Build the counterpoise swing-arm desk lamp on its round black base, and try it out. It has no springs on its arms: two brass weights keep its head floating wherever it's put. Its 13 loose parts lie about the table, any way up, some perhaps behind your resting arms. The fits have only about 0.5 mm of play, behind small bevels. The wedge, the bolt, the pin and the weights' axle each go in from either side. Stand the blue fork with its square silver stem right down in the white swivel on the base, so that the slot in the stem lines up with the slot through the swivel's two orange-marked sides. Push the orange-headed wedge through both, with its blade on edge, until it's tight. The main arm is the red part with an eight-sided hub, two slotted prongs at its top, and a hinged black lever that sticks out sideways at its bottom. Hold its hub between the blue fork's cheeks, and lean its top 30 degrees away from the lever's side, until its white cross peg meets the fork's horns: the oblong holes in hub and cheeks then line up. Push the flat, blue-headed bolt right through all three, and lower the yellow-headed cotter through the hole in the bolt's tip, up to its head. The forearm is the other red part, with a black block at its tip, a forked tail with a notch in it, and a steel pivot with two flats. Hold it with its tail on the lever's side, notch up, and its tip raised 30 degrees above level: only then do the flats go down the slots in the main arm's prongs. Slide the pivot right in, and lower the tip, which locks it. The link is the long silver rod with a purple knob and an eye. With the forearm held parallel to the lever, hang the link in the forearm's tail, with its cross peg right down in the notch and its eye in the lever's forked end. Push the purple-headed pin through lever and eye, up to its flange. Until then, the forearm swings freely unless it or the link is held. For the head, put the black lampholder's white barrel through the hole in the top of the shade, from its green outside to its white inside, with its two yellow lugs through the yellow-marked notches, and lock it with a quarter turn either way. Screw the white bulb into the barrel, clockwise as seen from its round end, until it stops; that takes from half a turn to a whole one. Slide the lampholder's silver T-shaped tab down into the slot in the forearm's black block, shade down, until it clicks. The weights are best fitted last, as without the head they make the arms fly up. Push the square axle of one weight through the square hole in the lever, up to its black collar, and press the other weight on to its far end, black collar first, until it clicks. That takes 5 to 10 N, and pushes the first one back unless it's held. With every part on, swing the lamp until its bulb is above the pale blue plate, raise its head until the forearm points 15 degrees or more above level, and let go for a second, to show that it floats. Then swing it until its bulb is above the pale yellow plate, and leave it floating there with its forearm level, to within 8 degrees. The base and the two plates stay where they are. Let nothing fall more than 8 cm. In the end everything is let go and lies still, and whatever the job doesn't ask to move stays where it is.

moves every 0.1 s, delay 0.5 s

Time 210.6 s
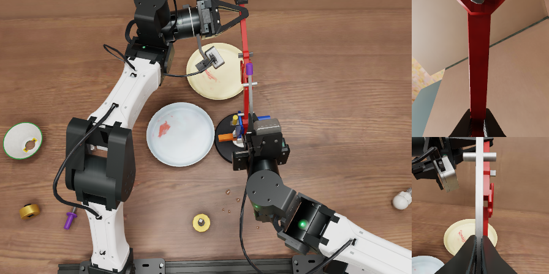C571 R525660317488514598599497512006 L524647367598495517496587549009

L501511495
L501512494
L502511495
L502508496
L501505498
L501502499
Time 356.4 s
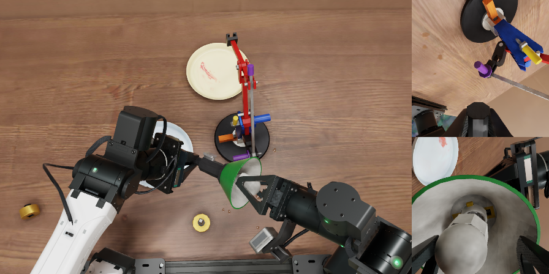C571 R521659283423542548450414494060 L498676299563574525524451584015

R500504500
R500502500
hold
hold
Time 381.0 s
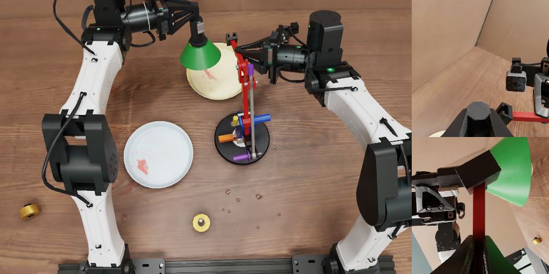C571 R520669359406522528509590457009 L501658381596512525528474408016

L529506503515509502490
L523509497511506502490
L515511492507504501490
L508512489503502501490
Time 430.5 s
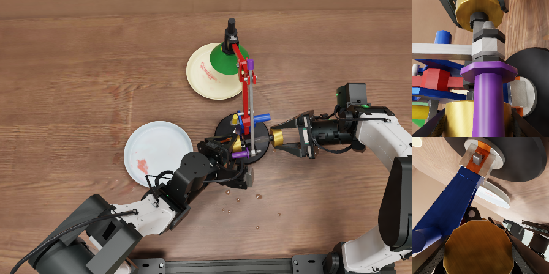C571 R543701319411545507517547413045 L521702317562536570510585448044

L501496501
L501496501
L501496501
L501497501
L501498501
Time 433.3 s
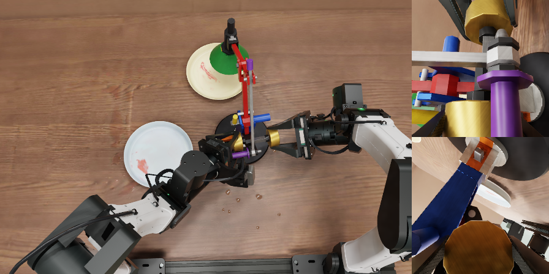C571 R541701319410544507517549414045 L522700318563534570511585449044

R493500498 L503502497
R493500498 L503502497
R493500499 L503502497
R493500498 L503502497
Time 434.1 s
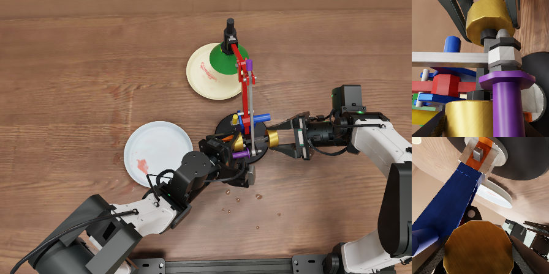C571 R540701319411544508516548414045 L522700318562533571511586450044

R494500498 L503501496
R494500498 L503501496
R494500498 L503501496
R494500498 L503501496
R494500498 L503501496
R497500499500499501490 L499501498499501500490
R500501500500500500490 L495500501500500500490
L495501500
L495502498500500501490
L496505497499499501490
L497507496
L497507497
L497507497
L497506496
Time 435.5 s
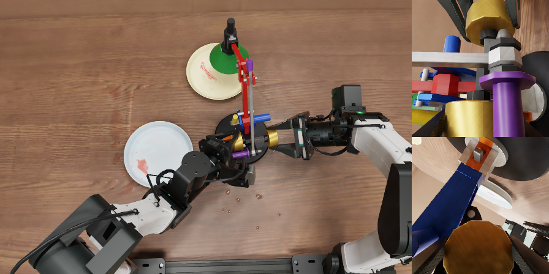C571 R540701319411544509516548414045 L522700318562533571511586450044

L497506496
L497506496
L497506496
L497506496
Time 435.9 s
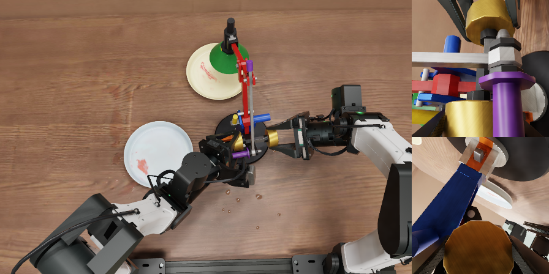C571 R540701319411544509516548414045 L522700318562533571511586451044

L497506496
L497506496
L497506496
L497506496
L497506496
L497506496
L495504498
L493502500499500501490
L494502499
L496503498
L496505497498499502490
L497506496497498503490
L497506497497498502490
L497502499
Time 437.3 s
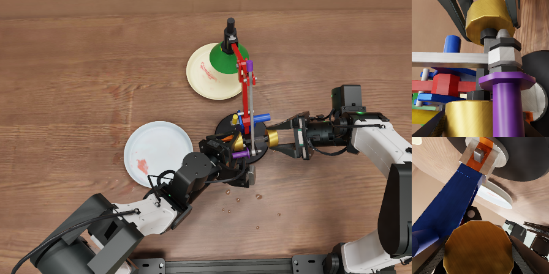C571 R540701319411545509516548414045 L522700318562533572511587451044

R502500501 L495500501
R502500501 L495499501
R502500501 L495500501
R502500501 L495499501
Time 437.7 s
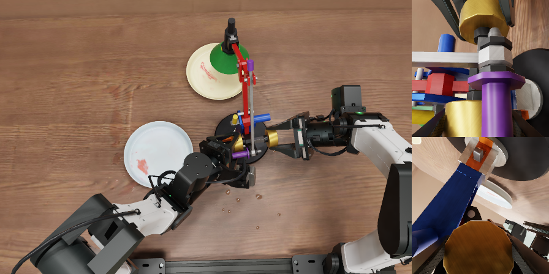C571 R540701319411544508516548414045 L522701317561535571509586450044

L496499501
R502500501 L496499501
L496500501
L496500502
L496500502
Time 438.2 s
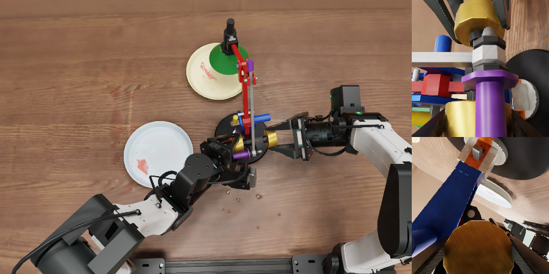C571 R540701318411544508516548414045 L522701317561536571509586449044

L496500501
L496500501
L497501501
L497502501
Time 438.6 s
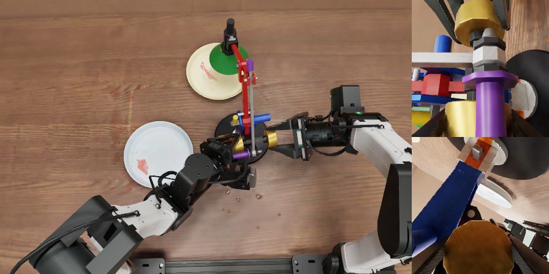C571 R540701318411544508516548414045 L522701317561536571509585449044

L498502500
L498502500
L498502500
L498502500
L499502500
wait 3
L496500500
L493500500
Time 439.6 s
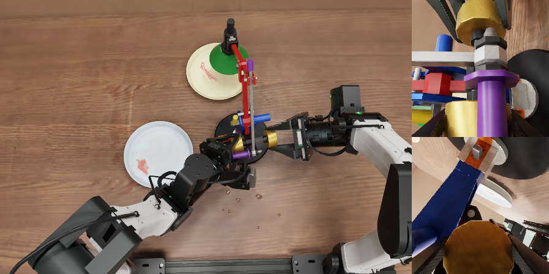C571 R539701318411544508516548414045 L521701316561536571509585449044

L495500500
L497499502500499501490
L499499502
L499499502
L500498502
L500498502
L500498502
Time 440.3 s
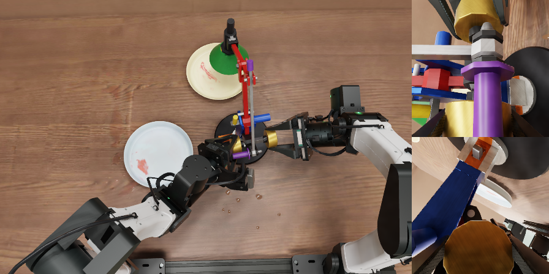C571 R539701318411544508516548414045 L520701316560536571509585449044

L500498502
L501497502
L501497502
L501497502
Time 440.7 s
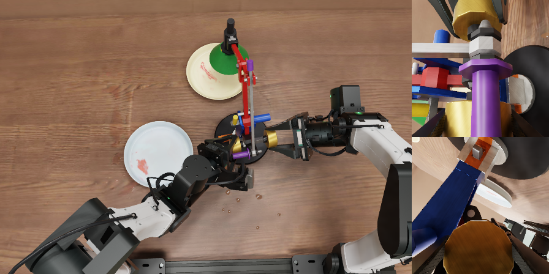C571 R540701318411544508516548414045 L520702316560537571509585448044

L501497502
L501497502
L501497502
L501497502
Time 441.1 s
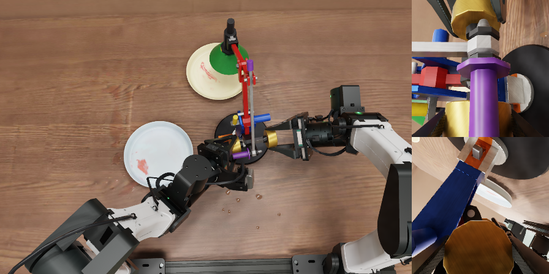C571 R540701318411544508516548414045 L520702316560537571509585448044

L499498502
L497500501500500500490
L497500502
L499499503500499499490
L500499502
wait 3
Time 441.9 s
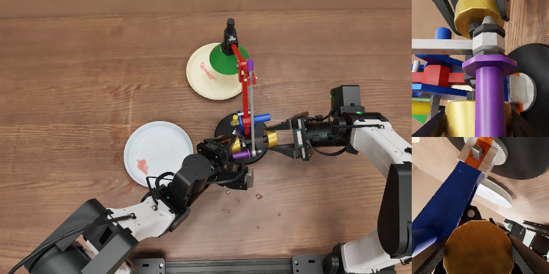C571 R540701318411544508516548414045 L520701316559537571509585448044

hold
L503501500
L506501499500501500490
L508501499
L508503498
L508505498
L509507496
L510507496
L510508496498502501490
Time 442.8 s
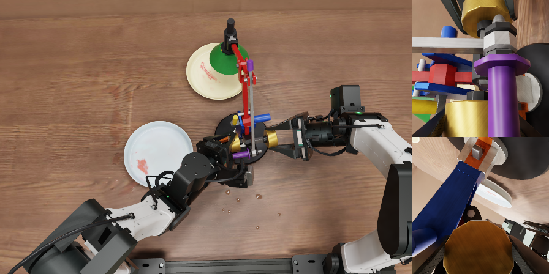C571 R540701318411544508516548414045 L520700318559536572510586449044

L509508496498502501490
L509507496498503500490
L509507495498503500490
L509507495498503500490
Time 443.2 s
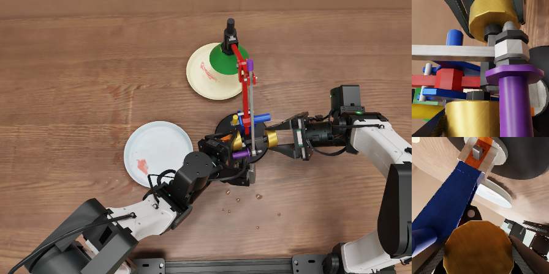C571 R540701319411544508516548414045 L521699318559535573511586450044

L509507495498503500490
L509506494498503500490
L508505494498503500490
L508503494498503499490
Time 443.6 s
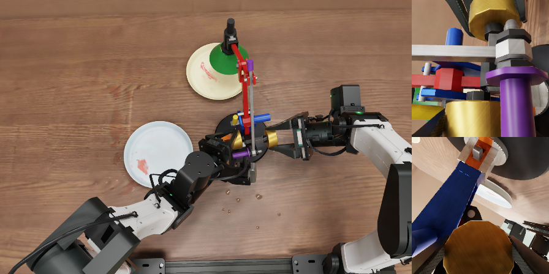C571 R540701319411544508516548414045 L521700319557535574511586451044

L507502495498504499490
L507501495498504499490
L506500495499504499490
L506500495499504499490
L506500495499504500490
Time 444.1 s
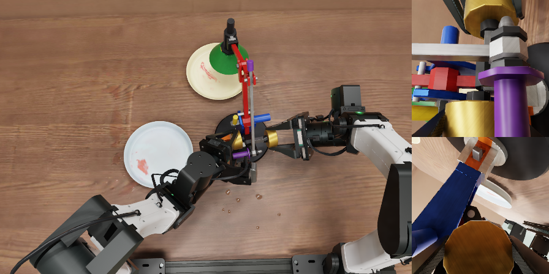C571 R540701319411544508516548414045 L521701319556536574511586450044

L505500496499503500490
L505500496500503499490
L504499497
L504499497
L504499496
L504499496
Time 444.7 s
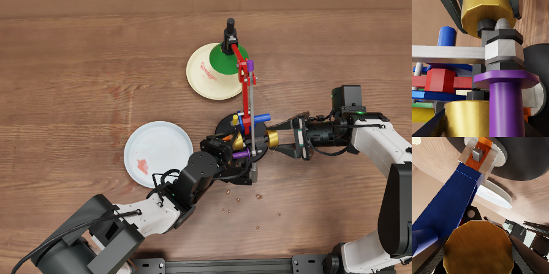C571 R540701319411544509516548414045 L521701319557537574511586449044

L504499497
L504499497
L504499497
L504499497
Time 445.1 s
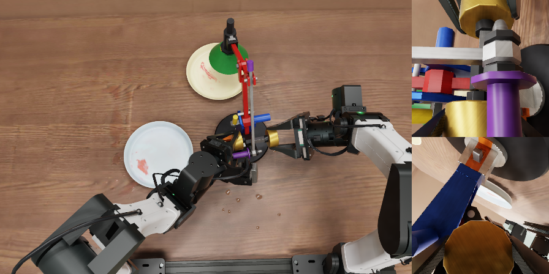C571 R540701319411545509516548414045 L521701319557537574510585449044

L504499496
L504499497
L500499498500501500490
L496500500
L495499499
L494499498
L496499495500502500490
L499499491500503501490
L498499492500503501490
L498498493
L498498494
L498498494
L498498494
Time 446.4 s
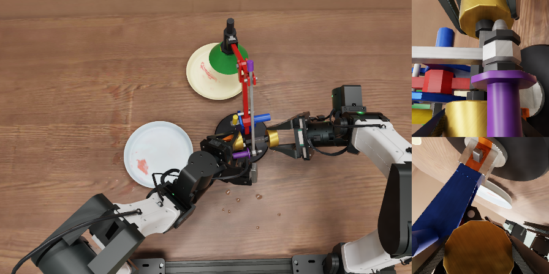C571 R540701319411545509516548414045 L521702319557537573510585449044

L498498494
L498498494
L498498494
L498498494
L498498494
L498498494
L498498494
L498498494
L495499497500501500490
L492500501500499500490
L494498498501500500490
L497497494501501500490
L496498494
L496498495
L496498495
L496498495
L496497495
L496498495
L496498495
L496498495
L496498495
L496498495
L496498495
L496498495
L496498495
L494498497
L492499499500500500490
L493498495
L494496491502501501490
L494496492
L494497493
L493497494
L493498494
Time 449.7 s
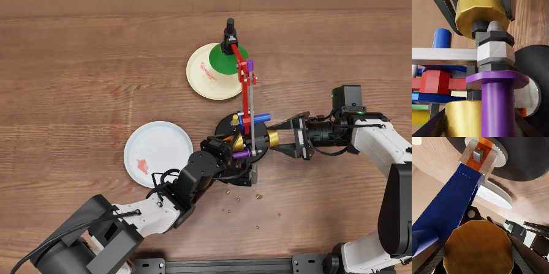C571 R540701319411545509516548414045 L521702318558538572509585448044

L493497494
L493498495
L492499498
R503500501 L493500499
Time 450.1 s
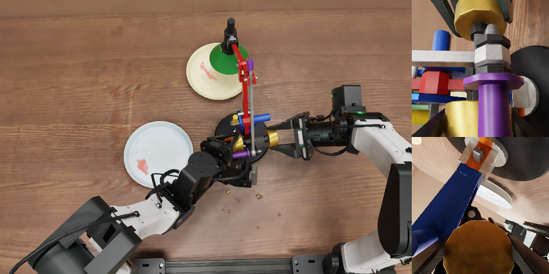C571 R540701319411544509516548414045 L521702317558538572509585448044

R503500501 L495500500
R503500501 L496500502
R502500501 L496501503
R502500500 L496500503
R502500500 L496501503
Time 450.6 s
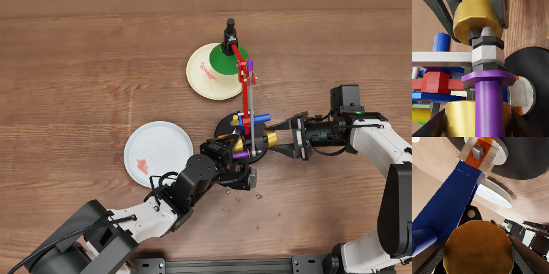C571 R539701319411544508516548414045 L521701315560538571508585448044

L496501502
L496501502
L496501502
L497501502
L497500502
L497500502
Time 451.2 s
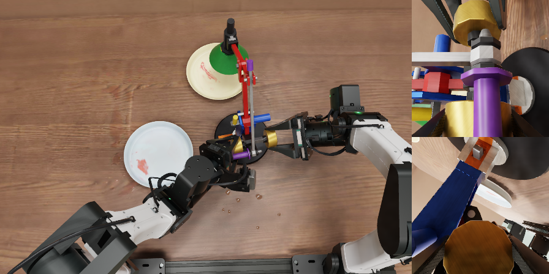C571 R539701319411544508516548414045 L521701315560537571508586449044

L498500502
L498501502
L498501502
L498501502
L498501502
L499501502
hold
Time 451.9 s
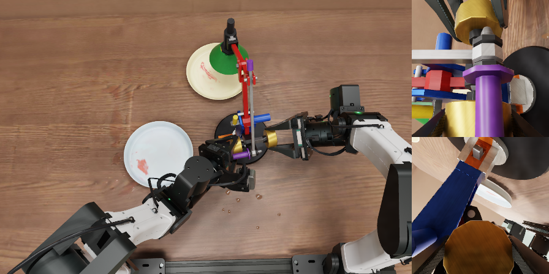C571 R539701319411544508516548414045 L521701315559537571508586449044

L498501504499499500490
L497502506
L498501505
L498501505
L500501504
L500501503
L500501503
L500501503
L501501502
L502501502
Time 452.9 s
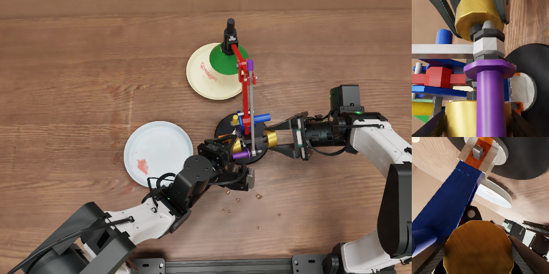C571 R539701319411544508516548414045 L520701316559537572508586449044

L502501502
L501501502
L501500502
L502499502
L502498501
hold
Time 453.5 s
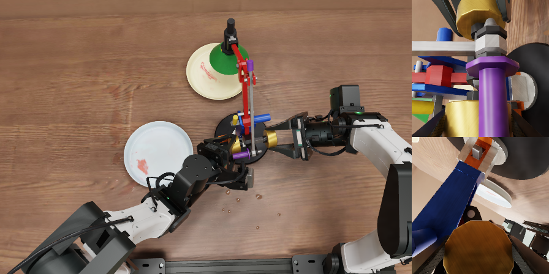C571 R539701318411544508516548414045 L520701316559537572508585449044

hold
hold
R498500500502499500490
R495500500503497500490
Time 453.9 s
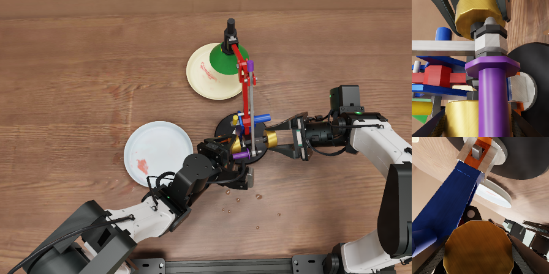C571 R539701318411544508516548414045 L520701316559538572508585448044

R494500499503497500490
R495500500503498500490
R493500500502498500490
R492500499
R491500499
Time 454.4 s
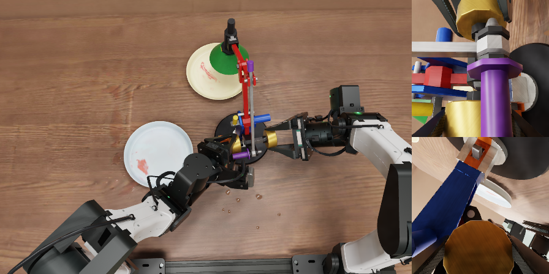C571 R539701318411544508516548414045 L520701317559538572508585448044

R490500498
R491500499501498499490
R491500499501497498490
R492500499502497498490
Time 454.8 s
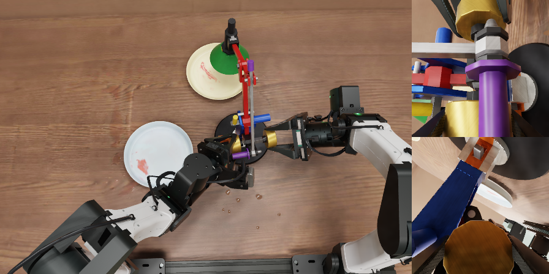C571 R539701318410543508516549414045 L520701317559538572508585448044

R492500500502497498490
R492500499502497499490
R492500499502497499490
R493500500502497499490
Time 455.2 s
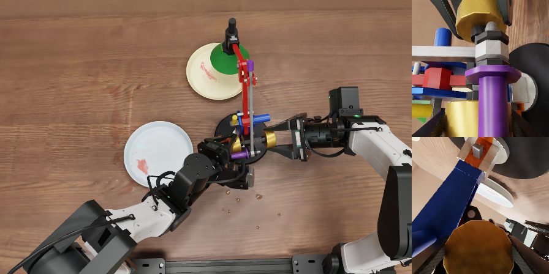C571 R539701318410543509515548414045 L520701317559538572508585448044

R493500500502497499490
R493500500502497499490
R493500500502497499490
R493500500502497499490
R494500500502497500490
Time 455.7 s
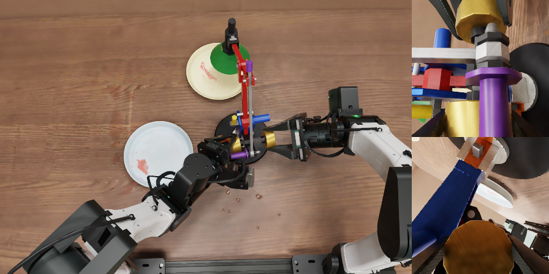C571 R538701318410544509515548414045 L520701317559538572508585448044

R494500500502497500490
R494500500502497500490
R494500500502497500490
R494500500502497500490
R494500500502497500490
R494500500502498499490 L501500501
R494500499502499499490
R494500499501498499490 L502500501500502500490
R494500498500496499490 L503501501
R495500499500497500490 L504500501501503499490
R496500501501498501490 L505501501501503499490
R496500501 L505501501
R496500500 L504500501
R496500500 L503500500
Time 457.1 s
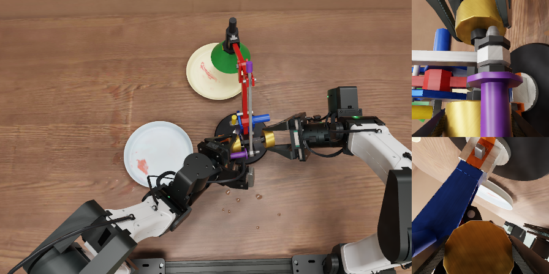C571 R538701318411545509516549415045 L520701317559538571508585448044

R496500500 L503500500
R496500500 L503500500
R496500500 L503500500
R497500500 L502500500
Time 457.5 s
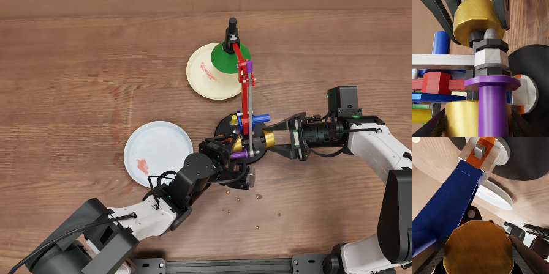C571 R538701318411545509516549415045 L521701317560537571508586449044

R497500500 L502500500
hold
hold
hold
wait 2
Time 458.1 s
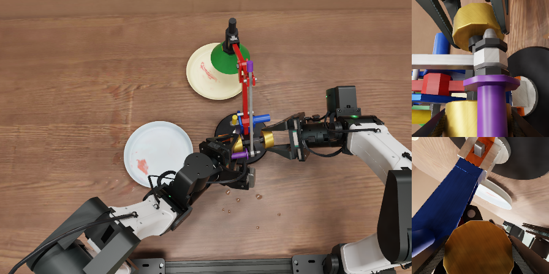C571 R537701318411545508517549415045 L521701317561537570507586449044

hold
hold
hold
R496500499 L503497499501501500490
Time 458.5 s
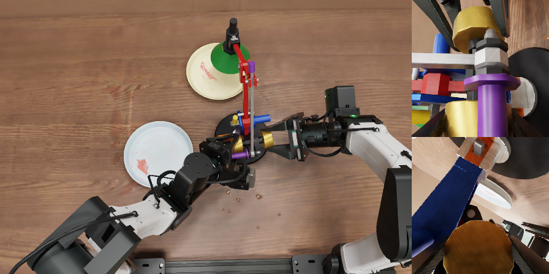C571 R537701318411545508517550415045 L521702317561537570507585449044

R491500497501500501490 L505495497502502501490
R488501496 L505495497
R486501493500501501490 L504495497
R483498489499499502490 L510491496501505498490
R481495485496497504490 L516486494502507495490
R481493483495495506490 L521482491503509493490
R480492482496495507490 L525480490503511491490
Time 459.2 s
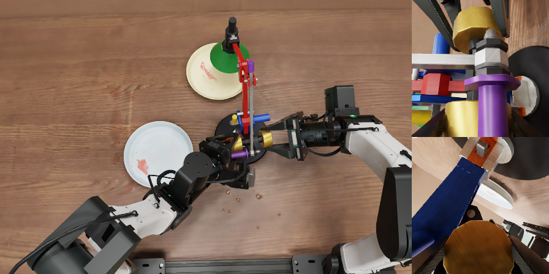C571 R537701319410544508517551416045 L521701317560537571507586449044

R479490480496494507490 L528477490504513490490
R482490479496495506490 L528474490504515491490
R484489480497493505490 L529474489504514492490
R484489480497492505490 L530472488504514493490
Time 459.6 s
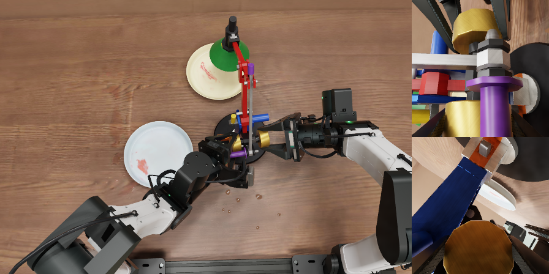C571 R535701319410543510515552416045 L520702318559537571506586450044

R489492486499494504490 L521480490503508496490
R495496491500496504490 L512487493501502498490
R497497494501498502490 L505492496500500499490
R500499496501500500490 L498497500500499500490
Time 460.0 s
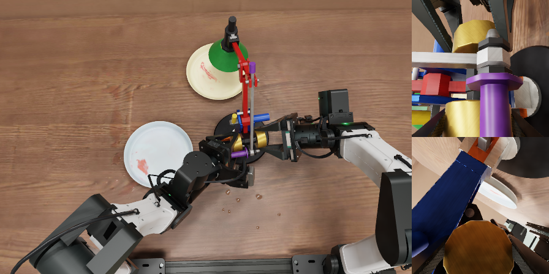C571 R533701318410542510515551416045 L521702318561536571507586450044

R500499496 L499497499
R500499495 L500496499
R500499495 L501497498
R500499495 L501496498
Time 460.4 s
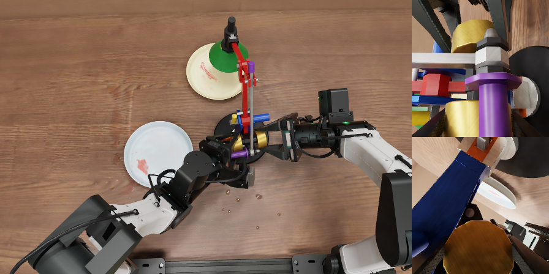C571 R533701318410543509516551416045 L521702317560537571506586450044

R500499495 L501497497
R500499495 L502496497
R500500495 L501497498
R500500495 L500497499
R500500495 L500497499
R500500496 L500498500
R500501497
R499501497
R499501497
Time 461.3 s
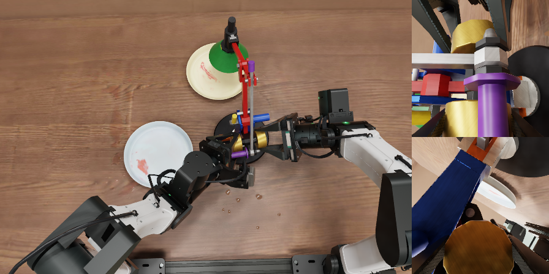C571 R533701318410543509516551416045 L521701317560537570506586450044

R499501497
R499501497
R499501497
R499501497
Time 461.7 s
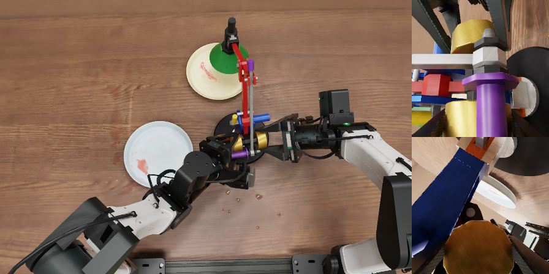C571 R533701318410543510515551415045 L521701317561537570506586449044

R499501497 L499498501
R499501497 L499498501
R499501497
R500501499
hold
R500501500500500500516 L499498501
R500500500501500500516
R500501499500500500514
R504500507
R505502508501503498500
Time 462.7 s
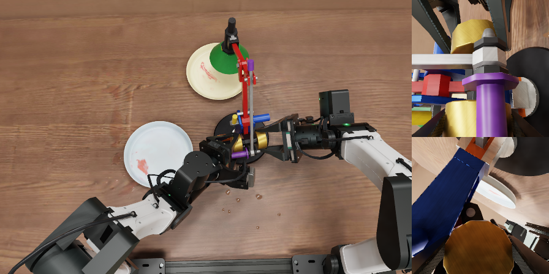C571 R533701318410543510515551415044 L521701317561537570506586449044

R506503509501503497500
R506503509500503497500 L500500500500500500516
R506503509500503497500 L500500500500500500516
R506503508500503497500 L500500500500500500514
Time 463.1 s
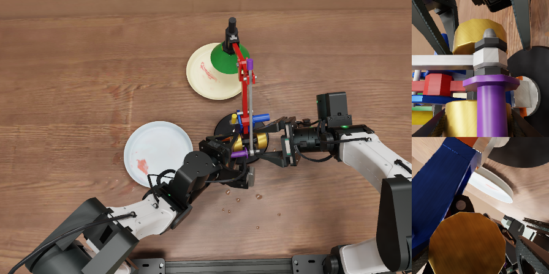C571 R532700315409540507517551416059 L521701317560537571506586450044

R504503508500503497500 L499506498
R504502507500502497500 L499506498
R504502507500502498500 L499506498
R509497504 L492506497
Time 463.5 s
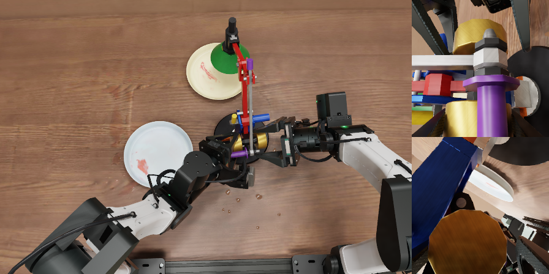C571 R532700315409540507517551416059 L521699318561535571507587451058

R512491501 L485505495
R515485496 L477505492
R515480491503499501500 L470506490
R515475492506498502500 L466508492
